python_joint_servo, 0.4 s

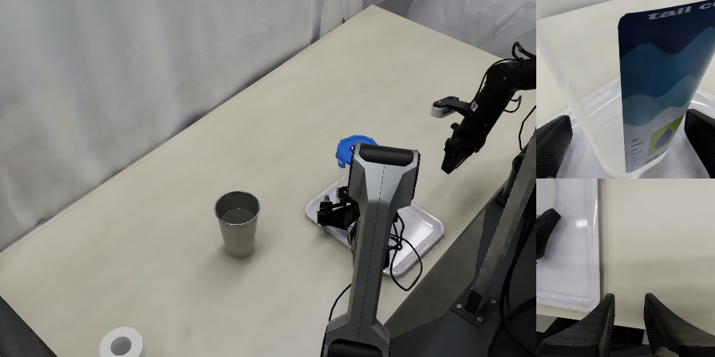R joints 2 56 -20 20 50 -7, 138 -232 101, 14 28 -95, -3 -96 -29, 25. L joints -60 130 -37 -14 -68 1, 260 -60 28, 65 -66 -38, -71 -70 -1, 99. Camera -183 667 964, 48 -50 -72, -73 -69 -1
right.servo_j([0.028, 0.978, -0.347, 0.354, 0.864, -0.124])
right.gripper.move(0.025)
left.servo_j([-1.049, 2.270, -0.653, -0.252, -1.188, 0.013])
left.gripper.move(0.099)

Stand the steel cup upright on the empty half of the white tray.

right.servo_j([0.023, 0.973, -0.351, 0.354, 0.855, -0.117])
right.gripper.move(0.026)
left.servo_j([-1.046, 2.266, -0.653, -0.242, -1.179, 0.013])
